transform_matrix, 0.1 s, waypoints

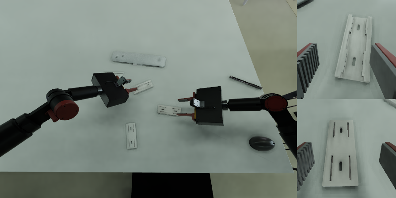R 427 19 52, 14 82 -56, 99 -16 0, 58. L 537 242 51, 46 -66 -60, -82 -57 -1, 45. Camera 265 159 561, 37 0 -93, 0 -100 0
right matrix: 0.087 0.987 0.137 0.427 0.554 -0.163 0.817 0.019 0.828 0.005 -0.560 0.052; gripper: 0.058
left matrix: 0.335 -0.823 0.459 0.537 -0.495 -0.568 -0.657 0.242 0.802 -0.007 -0.598 0.051; gripper: 0.045

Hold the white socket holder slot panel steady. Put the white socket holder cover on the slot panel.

right matrix: 0.093 0.986 0.140 0.426 0.557 -0.168 0.813 0.017 0.825 0.003 -0.565 0.049
left matrix: 0.328 -0.822 0.465 0.537 -0.493 -0.569 -0.658 0.240 0.806 -0.014 -0.592 0.051; gripper: 0.043
